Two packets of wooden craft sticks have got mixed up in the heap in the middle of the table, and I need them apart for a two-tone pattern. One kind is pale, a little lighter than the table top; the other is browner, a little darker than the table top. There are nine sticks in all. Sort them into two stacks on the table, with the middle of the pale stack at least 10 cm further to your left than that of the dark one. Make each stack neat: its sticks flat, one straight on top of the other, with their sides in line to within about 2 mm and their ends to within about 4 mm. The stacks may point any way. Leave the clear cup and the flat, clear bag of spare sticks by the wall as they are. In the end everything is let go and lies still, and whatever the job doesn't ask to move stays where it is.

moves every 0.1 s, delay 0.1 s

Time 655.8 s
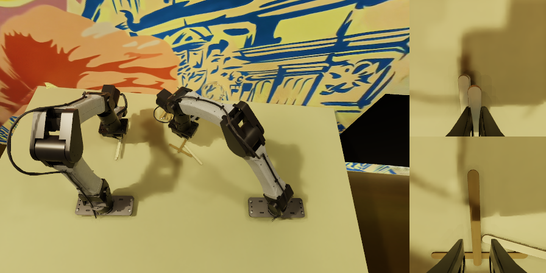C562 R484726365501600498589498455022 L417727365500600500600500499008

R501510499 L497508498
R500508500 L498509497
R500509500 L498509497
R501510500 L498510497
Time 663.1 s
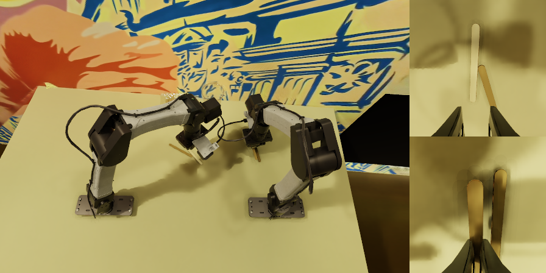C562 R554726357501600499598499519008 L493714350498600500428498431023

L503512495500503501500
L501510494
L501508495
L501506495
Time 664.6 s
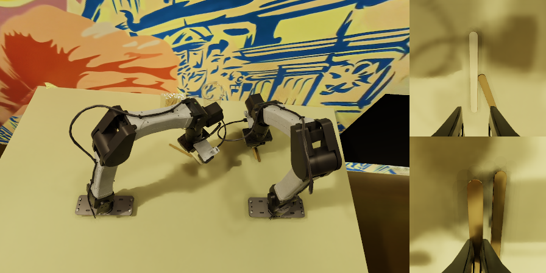C562 R554725357501600499598499519008 L494717349498600500426498433023

R508506500 L505521492500502500500
R510508499 L505524491
R509509496 L502518493
R508511492496499499500 L501515496
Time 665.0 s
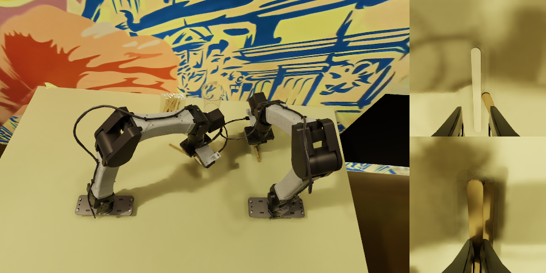C562 R556725360500600503598499518008 L496725347498600501424499436023

R507513490495499499500 L502513498
R507514489495499499500 L502514498
R505514488495499499500 L500510497
R504513488495499499500 L499508498
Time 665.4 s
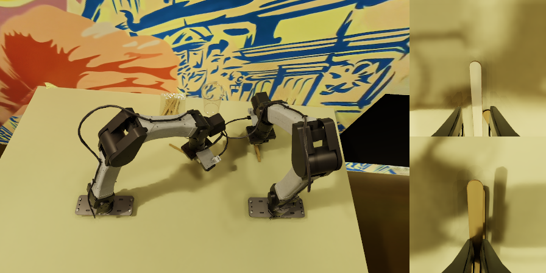C562 R557726361500600503598499519008 L497729346498600501423498436023

R504513488495499499500 L500506499
R505514488495500499500 L500508499
R504514487495500499500 L500507499
R503514487495500499500 L499507499
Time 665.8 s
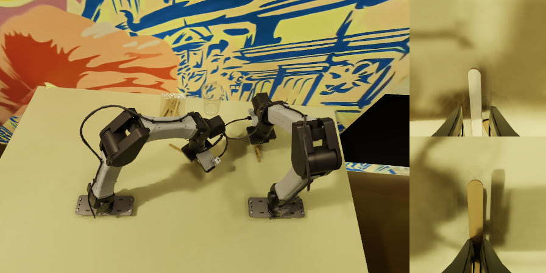C562 R558727361500600503598499519008 L497731346498600501423499436023

R503513487495500499500 L500507500
R503512487495500499500 L500505500
R503511487495500499500 L499503499
R502511487495500499500 L499502499
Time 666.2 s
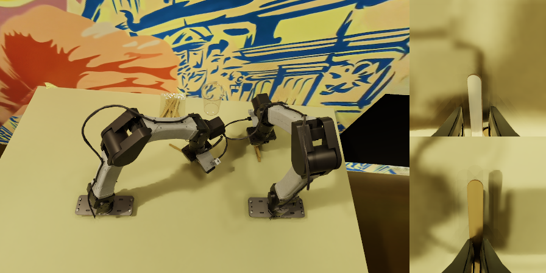C562 R558728361500600503598499519008 L497733346498600501423499436023

R502511487495500499500 L499502499
R502511487495500499500 L499502499
R502508490496500499500 L499502499
R501504495 L499502499
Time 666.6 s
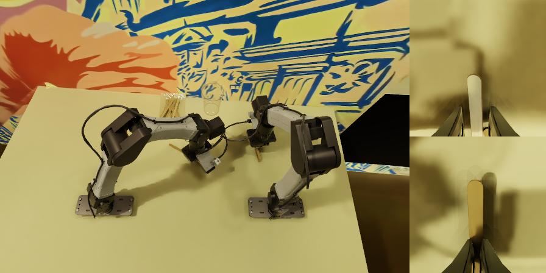C562 R559730359501600500598499519008 L497733346498600501423499436023

R500501498 L499502499
L499502499
L499502499
L499502499
L499502499
L499502499
R500500499499500500515 L499502499500499501485
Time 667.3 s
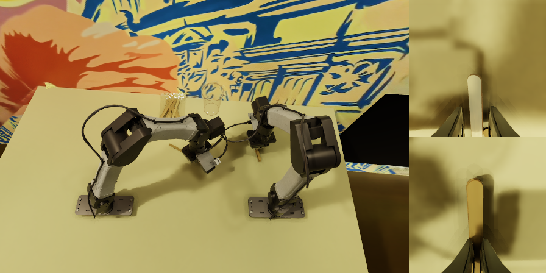C562 R559731358501600499598499519008 L497733346498600501423499436023

R500500499499500500515 L499501499500499501485
R500499500500500500508 L499500499500499501493
R499497502 L500499499
R498490506505500501500 L504490502501500497500
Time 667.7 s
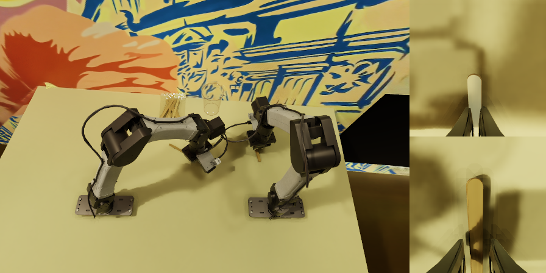C562 R559731358501600499598499519022 L497733347498600502424500435008

R497482512509500502500 L508480504503500494500
R497475515511500502500 L510472505504500492500
R497471518513500503500 L512465507505500490500
R497477515510500502500 L507464508505492491500
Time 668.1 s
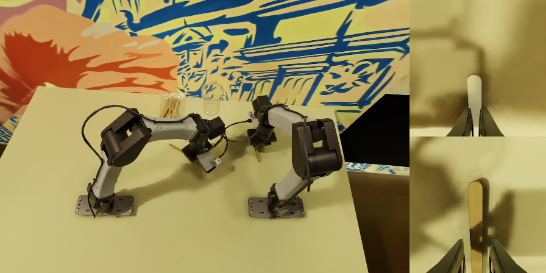C562 R558727360500600505598499519022 L498731347500600502424501435008

R497482512507500502500 L500467508504484493500
R498486510506500501500 L489472509503477495500
R498487511506500501500 L480474510503473496500
R498487510505500501500 L473475511502471497500
